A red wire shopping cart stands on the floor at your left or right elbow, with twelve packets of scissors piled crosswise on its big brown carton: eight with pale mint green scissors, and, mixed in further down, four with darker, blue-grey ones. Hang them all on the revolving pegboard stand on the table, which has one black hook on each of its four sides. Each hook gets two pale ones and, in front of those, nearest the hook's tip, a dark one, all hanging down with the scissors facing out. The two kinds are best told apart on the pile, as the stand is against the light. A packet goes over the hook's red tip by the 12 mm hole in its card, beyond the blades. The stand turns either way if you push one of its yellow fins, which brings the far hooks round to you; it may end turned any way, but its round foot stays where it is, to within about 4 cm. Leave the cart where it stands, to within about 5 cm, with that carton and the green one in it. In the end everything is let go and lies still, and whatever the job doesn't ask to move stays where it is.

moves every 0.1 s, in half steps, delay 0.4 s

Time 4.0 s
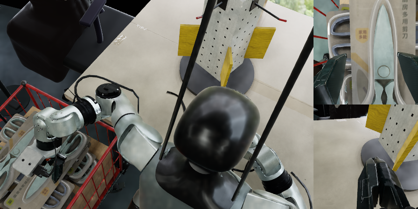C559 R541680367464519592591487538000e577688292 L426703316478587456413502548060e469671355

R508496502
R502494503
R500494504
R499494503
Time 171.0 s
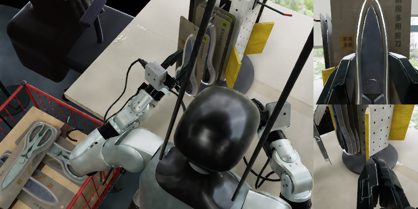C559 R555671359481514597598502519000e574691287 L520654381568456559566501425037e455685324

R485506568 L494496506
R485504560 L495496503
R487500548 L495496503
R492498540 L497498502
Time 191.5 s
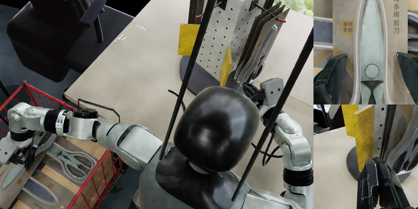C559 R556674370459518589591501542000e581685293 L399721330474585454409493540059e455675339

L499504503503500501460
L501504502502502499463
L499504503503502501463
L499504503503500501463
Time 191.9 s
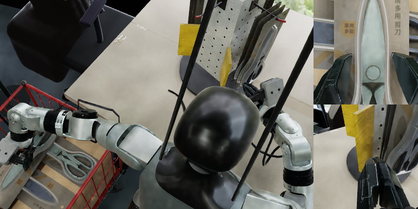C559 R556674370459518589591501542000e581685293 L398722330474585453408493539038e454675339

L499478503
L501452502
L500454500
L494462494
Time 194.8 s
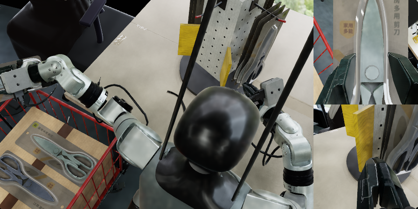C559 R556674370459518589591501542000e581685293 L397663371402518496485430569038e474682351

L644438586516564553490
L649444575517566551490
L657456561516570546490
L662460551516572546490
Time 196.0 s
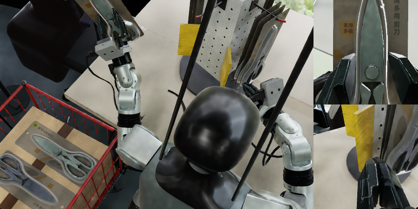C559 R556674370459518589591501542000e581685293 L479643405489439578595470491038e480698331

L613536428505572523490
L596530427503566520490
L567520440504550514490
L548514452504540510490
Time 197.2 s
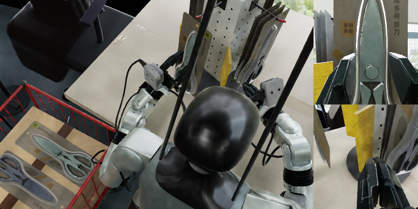C559 R556674370459518589591501542000e581685293 L522659383569450553560498420038e471697319

L496492500
L497496499
hold
hold
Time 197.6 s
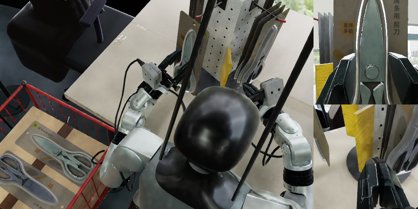C559 R556674370459518589591501542000e581685293 L520657384567448553561497421038e471697319

hold
L501498506
L503496512
L501498513
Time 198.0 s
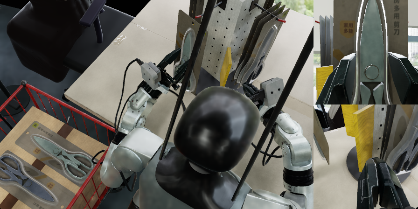C559 R556674370459518589591501542000e581685293 L520657384566447553561497421038e471698319

L502504515
L503506517
L504504514
L507506515
L508508516
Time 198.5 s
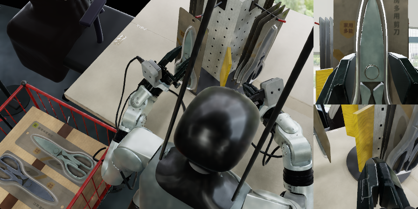C559 R556674370459518589591501542000e581685293 L520656385566447553561497421038e472698321

L508508514
L510510513
L511508510
L511508510
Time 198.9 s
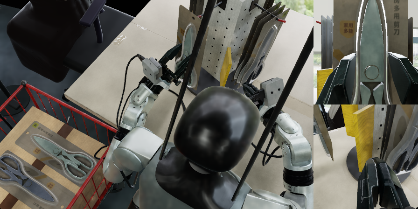C559 R556674370459518589591501542000e581685293 L521655388565446553561496421038e473698323

L512510509
L513512511
L512510509
L512508509
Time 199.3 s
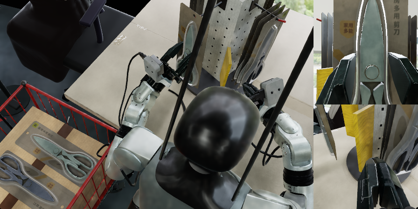C559 R556674370459518589591501542000e581685293 L522656389565446553561496421038e474698325

L515508509
L513508511
L513508511
L515506509
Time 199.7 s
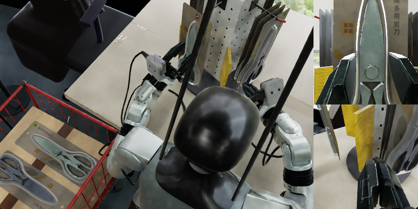C559 R556674370459518589591501542000e581685293 L523657391566447553561496421038e475698326

L515506509
L515504509
L514504512
L515504509
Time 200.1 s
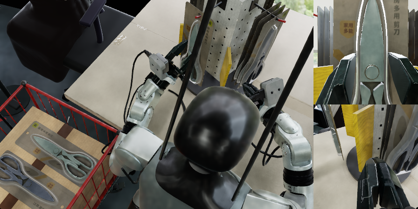C559 R556674370459518589591501542000e581685293 L525658392566447553561496421038e477698327

L515504509
L516504511
L516502511
L516504511
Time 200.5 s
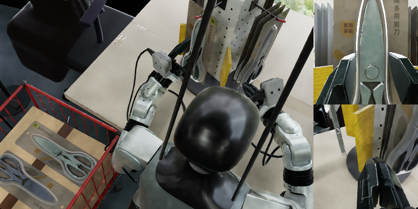C559 R556674370459518589591501542000e581685293 L527658394566447553561496421038e478698329

L516504511
L515502509
L515502509
L516502511
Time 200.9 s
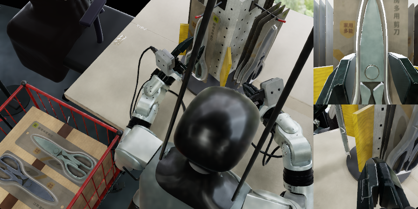C559 R556674370459518589591501542000e581685293 L529658396566447553561496421038e480698331

L514502508
L509502504
L505502501
L504502500
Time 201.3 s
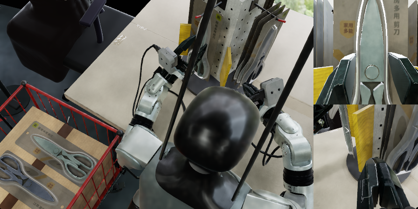C559 R556674370459518589591501542000e581685293 L531658398566447553561496421038e481698332

L504502500
L504500500
L504500500
hold
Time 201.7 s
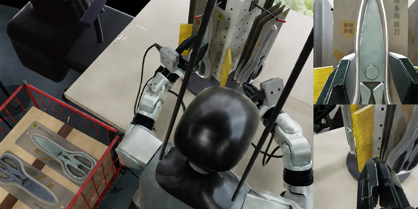C559 R556674370459518589591501542000e581685293 L532659398566447553561496421038e482698333

hold
hold
hold
L500500500502500499523
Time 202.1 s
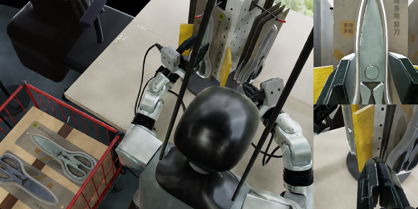C559 R556674370459518589591501542000e581685293 L532659398566448553561497421038e482698333

L500498500502500499523
L500500500500500500519
L500504500
L500504500
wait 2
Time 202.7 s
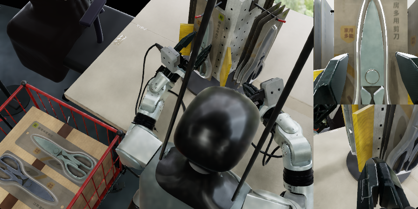C559 R556674370459518589591501542000e581685293 L532658398565446553561497421058e483698333

L472502477
L446500453
L410502438497494499500
L394498434493490497500
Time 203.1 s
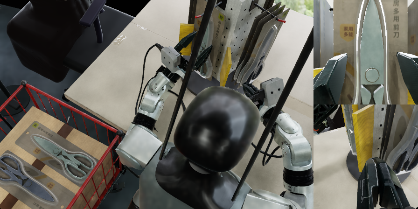C559 R556674370459518589591501542000e581685293 L532658398566447553561497421058e481698331

L372516470477474500500
L360528506462460502500
L349542529452450506500
L343546530449446508500
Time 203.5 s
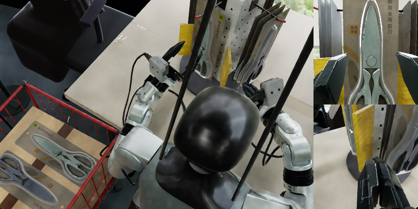C559 R556674370459518589591501542000e581685293 L519662389565452558564495424058e473697322

L339548521450442507500
L339550512449440505500
L337552494450438502500
L337554482450436502500
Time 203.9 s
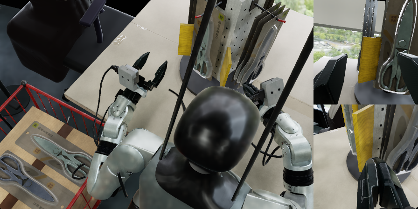C559 R556674370459518589591501542000e581685293 L494670391548473583582481446058e463692308

L338554465450434502500
L340554453452434501500
L344554436451434500500
L344556424450434498500
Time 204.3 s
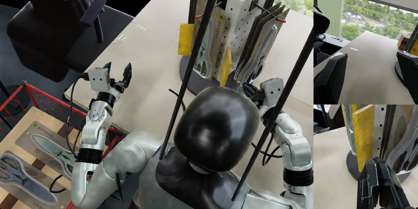C559 R556674370459518589591501542000e581685293 L467681392516503599595473486058e457685300

L352560407449432496500
L360560398450432495500
L380568388449434494500
L394580380447436490500
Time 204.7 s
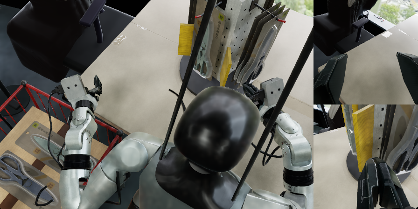C559 R556674370459518589591501542000e581685293 L443691382480533592592475529058e455679295

L422586384451444488500
L442586393454448486500
L464574410462460488500
L474558427469468488500
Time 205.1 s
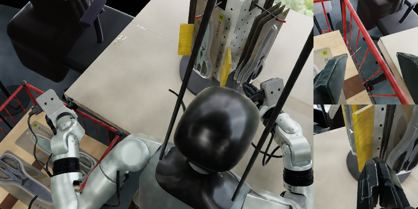C559 R556674370459518589591501542000e581685293 L422706363451562562572488569058e454675292

L480530449482478494500
L483512468490486499500
L484500482497492502500
L483496484497494502500
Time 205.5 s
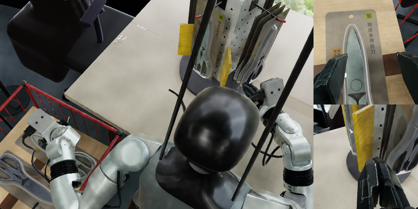C559 R556674370459518589591501542000e581685293 L418718350447576537556498583058e455676292

L483494484497494502500
L484494486499494503500
L487494489
L489494493
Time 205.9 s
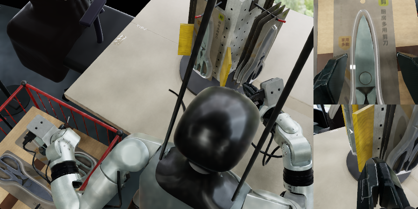C559 R556674370459518589591501542000e581685293 L418720349447577535554499584058e455677292

L492496495
L495498496
hold
hold
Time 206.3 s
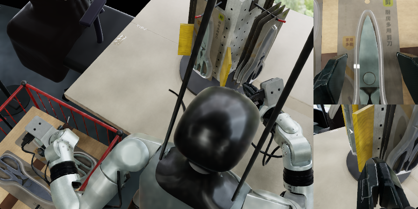C559 R556674370459518589591501542000e581685293 L417719348446577533552500585058e455676291

hold
L498506501
L498512504
L497512502
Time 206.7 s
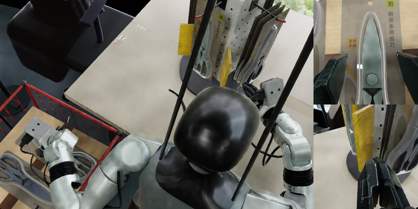C559 R556674370459518589591501542000e581685293 L417719347446577533552500586058e455676291

L501514502
L502516503
L502520503
L503520501
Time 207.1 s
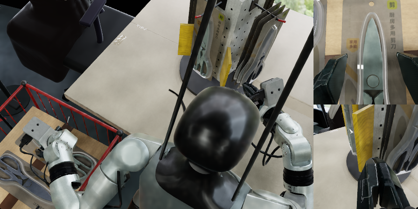C559 R556674370459518589591501542000e581685293 L416720347445577533551500586058e455677291

L503518501
L504518502
L504516502
L504516502
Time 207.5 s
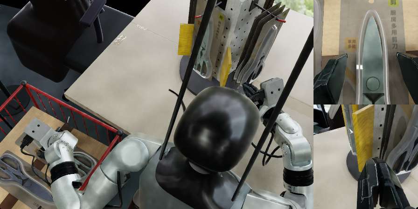C559 R556674370459518589591501542000e581685293 L416722348445577533551500586058e456678292

L504514502
L504514502
L504516502
L504518502
